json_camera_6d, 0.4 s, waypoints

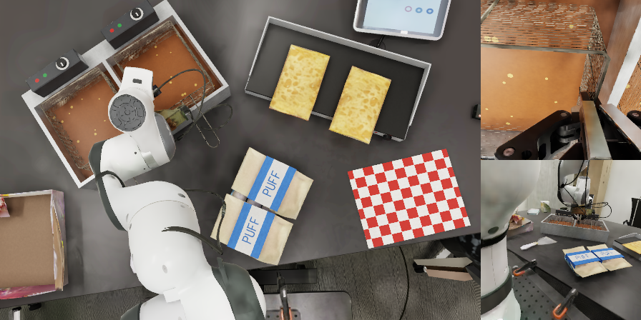R -280 -169 1011, -19 -23 95, -80 60 -1, 5. Camera 1072, -5 -13 -99
{"arm": {"position": [-0.280, -0.169, 1.011], "rotation": [0.572, 0.764, 0.299, -0.799, 0.602, -0.008], "gripper": 0.005}}

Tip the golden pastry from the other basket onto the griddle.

{"arm": {"position": [-0.277, -0.168, 1.016], "rotation": [0.569, 0.767, 0.295, -0.801, 0.598, -0.009], "gripper": 0.000}}
